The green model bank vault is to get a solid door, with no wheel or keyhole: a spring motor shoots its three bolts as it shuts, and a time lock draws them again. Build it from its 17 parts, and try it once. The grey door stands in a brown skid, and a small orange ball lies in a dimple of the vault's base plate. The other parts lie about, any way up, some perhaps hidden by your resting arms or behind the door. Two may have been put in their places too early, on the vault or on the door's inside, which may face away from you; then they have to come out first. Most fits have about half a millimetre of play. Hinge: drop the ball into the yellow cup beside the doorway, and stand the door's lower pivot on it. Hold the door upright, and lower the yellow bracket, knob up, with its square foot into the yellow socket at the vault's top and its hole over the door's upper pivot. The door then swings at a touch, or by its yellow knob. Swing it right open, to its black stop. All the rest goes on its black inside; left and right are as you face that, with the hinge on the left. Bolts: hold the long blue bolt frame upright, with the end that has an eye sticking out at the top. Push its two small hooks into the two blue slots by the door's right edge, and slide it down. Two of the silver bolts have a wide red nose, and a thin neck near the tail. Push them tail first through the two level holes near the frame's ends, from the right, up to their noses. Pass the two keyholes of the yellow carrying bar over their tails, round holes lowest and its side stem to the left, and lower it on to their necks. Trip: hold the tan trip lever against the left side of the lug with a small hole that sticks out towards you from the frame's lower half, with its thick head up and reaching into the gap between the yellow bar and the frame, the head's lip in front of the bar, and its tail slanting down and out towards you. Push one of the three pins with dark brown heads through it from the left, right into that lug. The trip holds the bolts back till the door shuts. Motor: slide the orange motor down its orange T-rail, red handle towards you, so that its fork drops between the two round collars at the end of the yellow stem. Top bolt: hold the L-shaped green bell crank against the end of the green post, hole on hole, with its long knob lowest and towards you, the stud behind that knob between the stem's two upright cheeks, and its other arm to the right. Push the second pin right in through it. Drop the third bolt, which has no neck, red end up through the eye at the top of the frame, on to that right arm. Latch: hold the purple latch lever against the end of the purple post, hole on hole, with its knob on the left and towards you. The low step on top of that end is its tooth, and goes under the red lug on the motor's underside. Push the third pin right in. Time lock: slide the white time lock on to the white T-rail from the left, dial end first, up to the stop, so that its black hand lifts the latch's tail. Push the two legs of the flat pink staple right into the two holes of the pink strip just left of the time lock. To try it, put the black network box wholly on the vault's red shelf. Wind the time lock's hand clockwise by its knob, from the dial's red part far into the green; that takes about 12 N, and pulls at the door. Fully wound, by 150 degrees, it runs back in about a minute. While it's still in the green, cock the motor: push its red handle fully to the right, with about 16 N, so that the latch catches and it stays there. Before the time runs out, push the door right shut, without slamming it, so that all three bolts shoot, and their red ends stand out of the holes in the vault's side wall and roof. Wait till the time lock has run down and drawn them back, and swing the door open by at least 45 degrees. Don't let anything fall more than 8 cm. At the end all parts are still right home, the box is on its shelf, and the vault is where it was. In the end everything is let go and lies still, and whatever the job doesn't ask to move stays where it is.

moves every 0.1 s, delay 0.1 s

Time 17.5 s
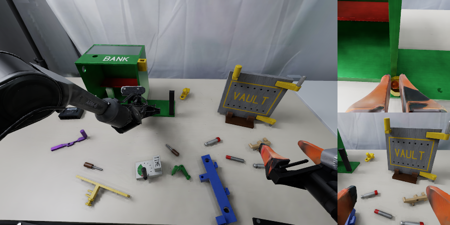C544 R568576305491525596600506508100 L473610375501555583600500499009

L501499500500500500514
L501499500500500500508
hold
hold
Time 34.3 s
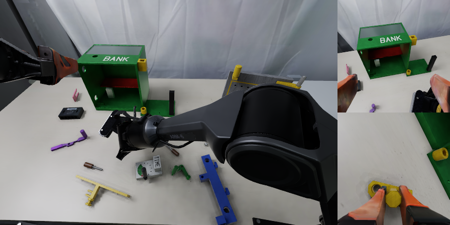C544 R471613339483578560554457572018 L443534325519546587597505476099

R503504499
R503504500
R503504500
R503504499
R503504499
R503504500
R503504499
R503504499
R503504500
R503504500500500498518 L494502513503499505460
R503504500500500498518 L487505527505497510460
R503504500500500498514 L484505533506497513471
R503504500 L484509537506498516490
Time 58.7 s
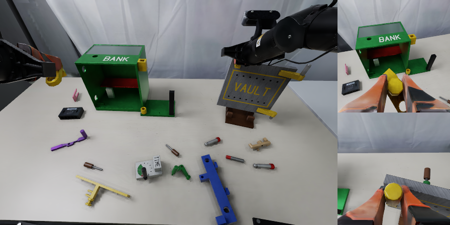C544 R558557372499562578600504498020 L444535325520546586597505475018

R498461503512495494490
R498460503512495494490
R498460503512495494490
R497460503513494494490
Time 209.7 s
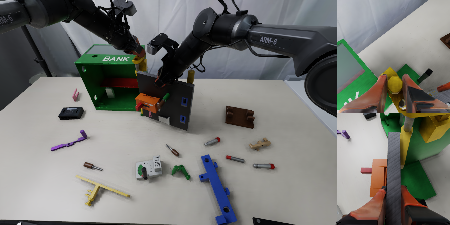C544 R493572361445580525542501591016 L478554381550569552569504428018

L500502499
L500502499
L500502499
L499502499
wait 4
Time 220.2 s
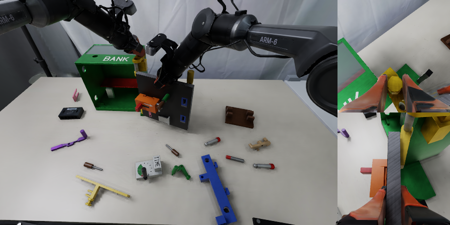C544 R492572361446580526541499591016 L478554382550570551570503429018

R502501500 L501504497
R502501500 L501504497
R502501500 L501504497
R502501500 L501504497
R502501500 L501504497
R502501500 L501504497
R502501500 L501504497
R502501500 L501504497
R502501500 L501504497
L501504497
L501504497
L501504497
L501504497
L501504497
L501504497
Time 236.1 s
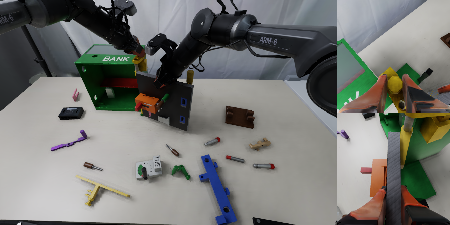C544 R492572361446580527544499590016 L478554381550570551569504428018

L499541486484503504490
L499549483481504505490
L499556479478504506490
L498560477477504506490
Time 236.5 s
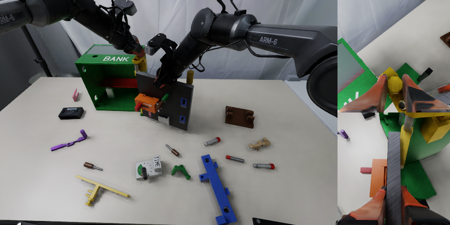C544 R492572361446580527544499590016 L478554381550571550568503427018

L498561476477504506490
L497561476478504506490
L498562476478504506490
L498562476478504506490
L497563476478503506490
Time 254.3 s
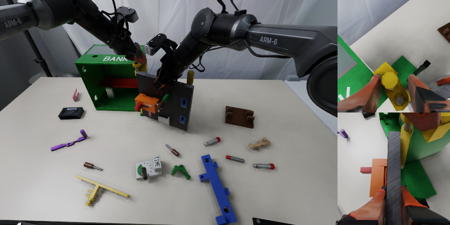C544 R492572361446580527544499590016 L478559379549575544567500426034

L498510499497500501500
L498510499497500501500
L498510499497500501500
L498510499497500501500
L498510499497500501500
L498510499497500501500
L498510499497500501500
L498510499497500501500
L498510499497500501500
L498510499497500501500
L498510499497500501500
L498510499497500501500
L498510499497500501500
L498510499497500501500
L498510499497500501500
L498510499497500501500
L498510499497500501500
L498510499497500501500
L497500498497500501500
L495491497497500501500
L488471491500500498540
L482450485505500494540
L486430483515500493540
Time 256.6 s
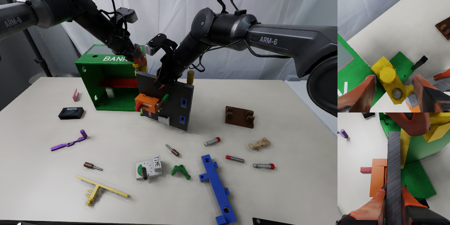C544 R492572361446580527544499590016 L474561375548580536566494425068

L496427491520499493532
L506417489525500493519
L511412485528500493506
L510426489525501494500
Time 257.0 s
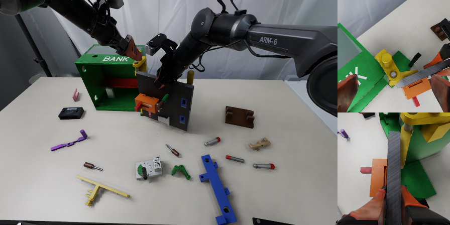C544 R492572361446580527544499590016 L472548371550574544566499425099

L511419484527501493500
L512415477529501491500
L510427482524500492500
L511420477526500490500
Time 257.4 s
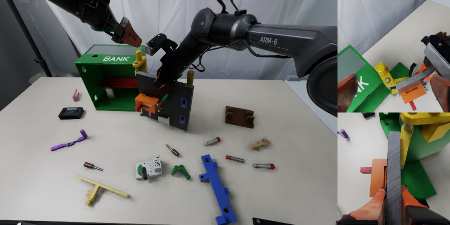C544 R492572361446580527544499590016 L475531364554563556565512425099

L512418469528500488500
L510429475524500490500
L511423469526501488500
L511422461526501485500
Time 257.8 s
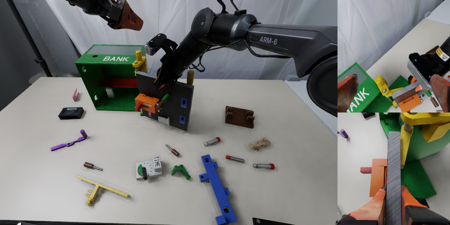C544 R492572361446580527544499590016 L477521357558552563565519426099

L509432468523501487500
L509428462524501484500
L507433460523500482500
L507434455522500480500
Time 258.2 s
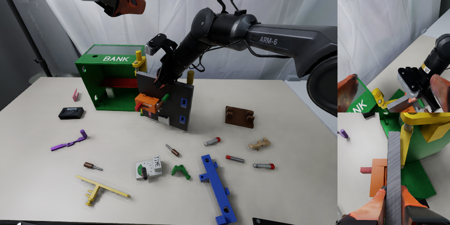C544 R492572361446580527544499590016 L482509346564534569565523428099

L504437458520499480500
L502447458517498477500
L500456457514497473500
L499475466508495473500
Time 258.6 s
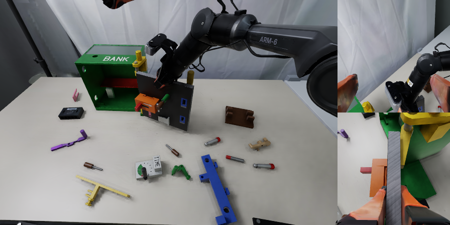C544 R492572361446580527544499590016 L486503334569516570568518429099

L497489477503492474500
L494490486501492479500
L492495493500491484500
L493498497498492487500
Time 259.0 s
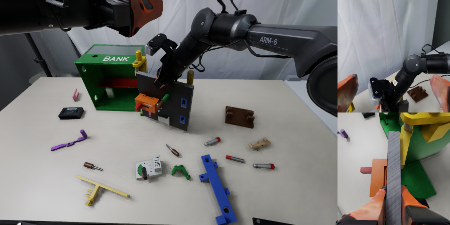C544 R492572361446580527544499590016 L489512329567510573573504432099

L494503499497492488500
L493494499500493490500
L494496501500492493500
L495500503499492494500
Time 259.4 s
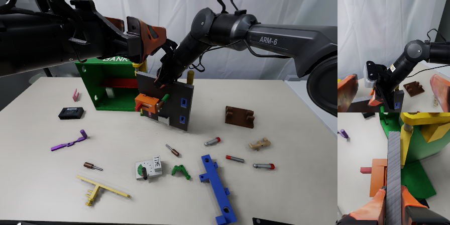C544 R492572361446580527544499590016 L489523329565514575576495435099

L496508505497491495500
L495500504499492496500
L495501505499491498500
L495506505498491499500
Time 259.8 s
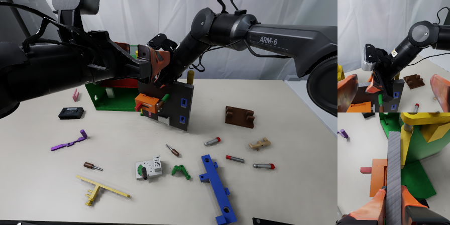C544 R492572361446580527544499590016 L491533329561521576579490439099

L495514506497491500500
L494506505498493499500
L495506505499493499500
L496508505499493500500
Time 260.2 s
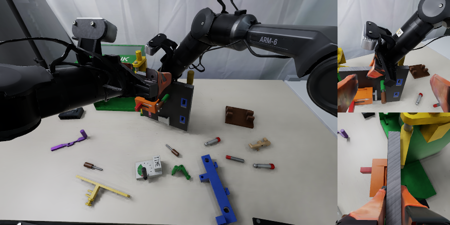C544 R492572361446580527544499590016 L491545329556531577582490443099

L496515505497492501500
L496505505499493500500
L496505505500493501500
L495509504499493502500
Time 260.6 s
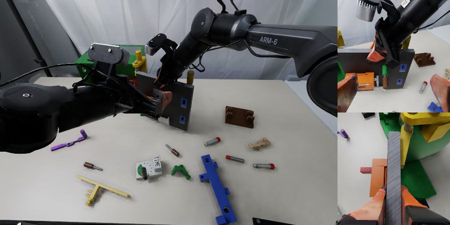C544 R492572361446580527544499590016 L491556329552539576584492447099

L495515504499492503500
L496507505500493502500
L496502506501494501500
L496497506502494501500
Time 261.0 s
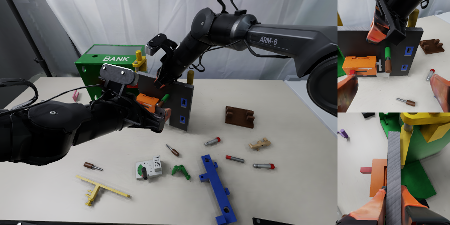C544 R492572361446580527544499590016 L490567328546549574586496450099

L497497505502494501500
L497494506503495500500
L497491506503495499500
L498488507504495499500
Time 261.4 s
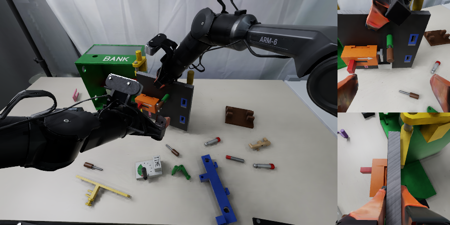C544 R492572361446580527544499590016 L489575327541554573587499452099

L499486507504496498500
L499485507504496498500
L499486507504496498500
L499486507504495498500
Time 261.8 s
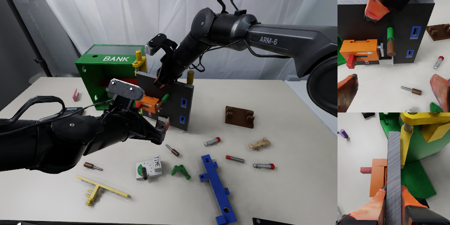C544 R492572361446580527544499590016 L489577327539556573588501452099

L499483508505495497500
L500480508505496496500
L500478509505496496500
L501477509506496496500
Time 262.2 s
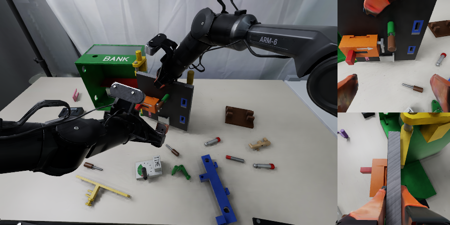C544 R492572361446580527544499590016 L488579326538558572588501453099

L501476509506496496500
L501476509506496495500
L501476509506497496500
L501476509506497495500
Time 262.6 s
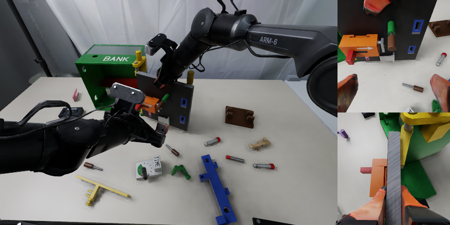C544 R492572361446580527544499590016 L488580327538558572588502453099

L501476509506497496500
L501476508506497496500
L501476508506497496500
L501476508505496495500
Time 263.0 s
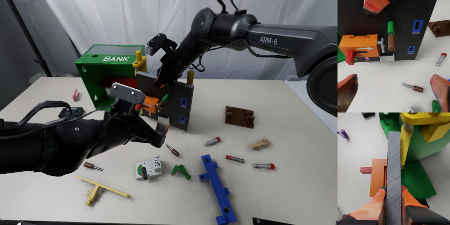C544 R492572361446580527544499590016 L488580327538558572588502453099

L501476509505496495500
L501476509506496495500
L500500500500500500500
hold
L501494501
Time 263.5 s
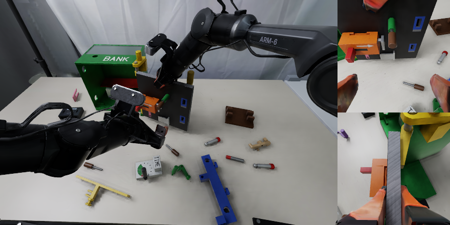C544 R492572361446580527544499590016 L487584325536561570588503452099

L504483506504499496500
L504478508505498496500
L505478508505498496500
L505478508505498496500
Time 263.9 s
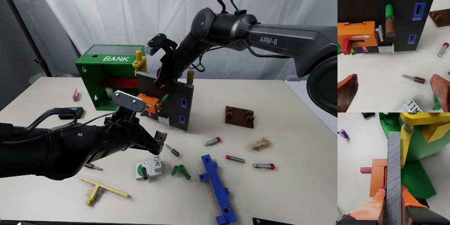C544 R492572361446580527544499590016 L487585324537562569587503451099

L504478508505498495500
L504477508505498495500
L505477508505498495500
L505477508505498495500
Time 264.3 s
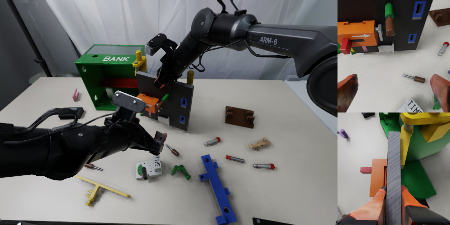C544 R492572361446580527544499590016 L487586324537563569587503451099

L505477508505498495500
L505477508505498495500
L505477508505498495500
L505477508505498495500
L504478507505498496500
L502483506504498497500
L499490504503498498500
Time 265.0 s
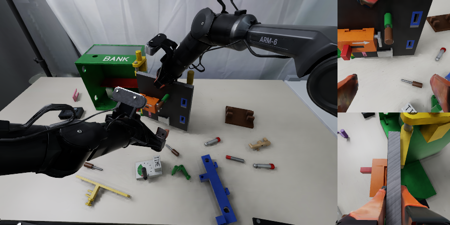C544 R492572361446580527544499590016 L489582326538560571587501451099

L498493503
L499493503
L498494503
L498494503
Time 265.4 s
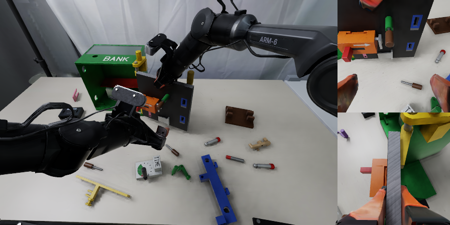C544 R492572361446580527544499590016 L489581326538559571588501452099

L498494503
L499494503
L499494502
L499494502
L499494503
L498494503
L498494503
L499494503
L499494503
L499494503
L499494503
L499494503
L499494503
L499494503
L499494502
L499494502
L499494503
L498494503
L498494503
L499494503
L499494503
L499494502
L499494502
L499494503
L498494503
L498494503
L499494503
L499494502
L499494502
L499494503
L498494503
L498494503
L499494503
L499494502
L499494502
L499494503
L498494503
L498494503
L499494503
L499494502
L499494502
L499494503
L498494503
L499476510508496496500
L501457517514493493500
L500460516512494493500
L500473510508496496500
L499487504504498498500
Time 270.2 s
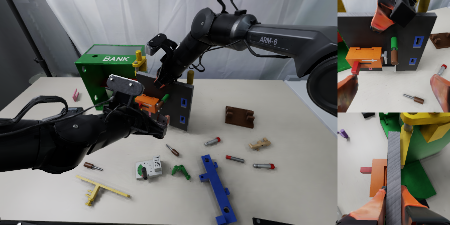C544 R492572361446580527544499590016 L489573330538550578590501456099

L499492503503499499500
L499493502
L499493502
L499493502
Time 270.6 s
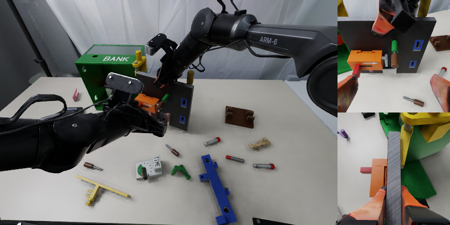C544 R492572361446580527544499590016 L489572330538550578590501456099

L499494502
L499494502
L499494502
L499494502
L499494502
L499494502
L499494502
L499494502
L501498509501499499460
L504502517500499500460
L507505521500499500460
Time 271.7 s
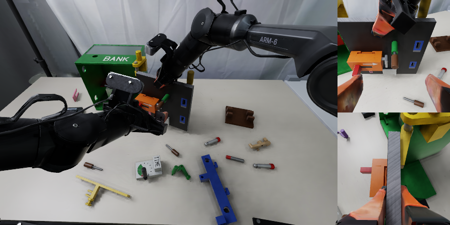C544 R492572361446580527544499590016 L489572331537549579590501456076

L508507519500500500465
L508506515500501500478
L506503510500501499492
L505501509
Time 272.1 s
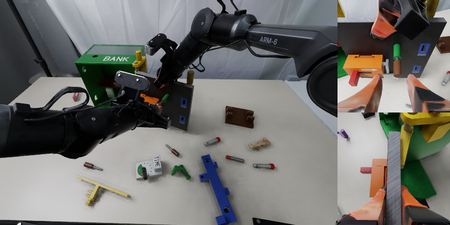C544 R492572361446580527544499590016 L491575337537550578590502456031

L504501508500500499500
L504501509500500500500
L504501509
L504502509
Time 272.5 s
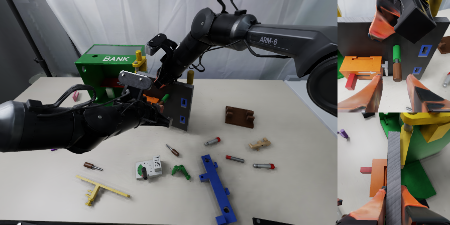C544 R492572361446580527544499590016 L492577339537551578590501456031

L504502509500501500500
L503501506
L503499504
L502498503
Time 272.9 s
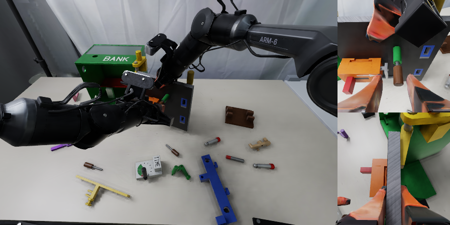C544 R492572361446580527544499590016 L493578340538551577589502455031

L501497503
L501497502
L501497502
L501497502
L501497502
L501498502
L501498502
L500498502
L500498502
L500498502
L500499502
L501499501
L501499501
L500499501
L500499501
L500498501
L500499501
L502500501
L503500500
L503500500
L502499500
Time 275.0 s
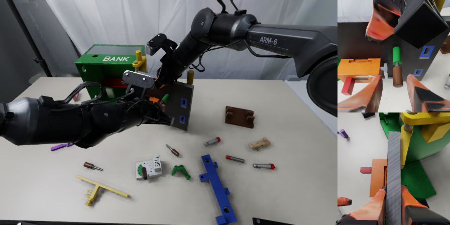C544 R492572361446580527544499590016 L493578341538552577589501455031

L502498501
L501498501
L501498501
L501498501
L501498501
L500498501
L500498501
L500498502
L500498502
L500498502
L500498501
L501499501
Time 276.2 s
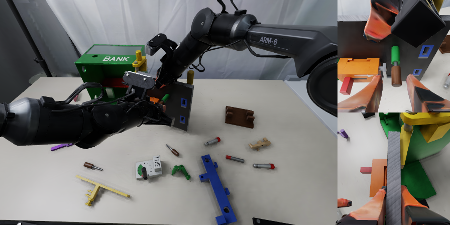C544 R492572361446580527544499590016 L494578340538552577589501455031

L502499501
L502499501
L501498501
L501497502
L500497502
L500497502
L500497502
L500497502
L500497502
L500498502
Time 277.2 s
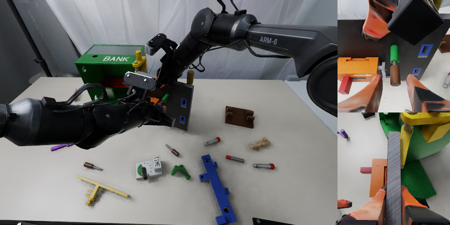C544 R492572361446580527544499590016 L494579340538552577589501455031

L500498501
L500498501
hold
L501498501
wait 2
L500499501500500500469
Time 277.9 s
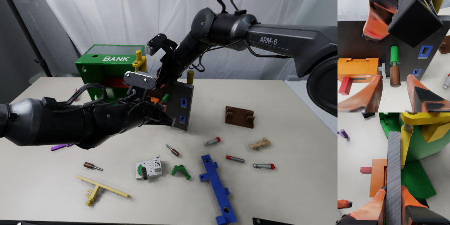C544 R492572361446580527544499590016 L494578340538551577589501455031

L500499501500500500469
L500499501500500500484
L500500500500500500488
L500500500500500500488
